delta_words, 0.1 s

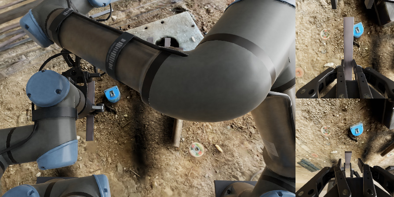R -210 611 342, 3 84 -55, 100 0 4, 49. L -207 663 218, -1 99 16, 100 1 4, 25. Camera 748, -1 93 38, 100 1 0

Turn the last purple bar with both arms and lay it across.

R down 11 near 7 tipaway 0 open 1 L right 0 tipaway 0 close 25
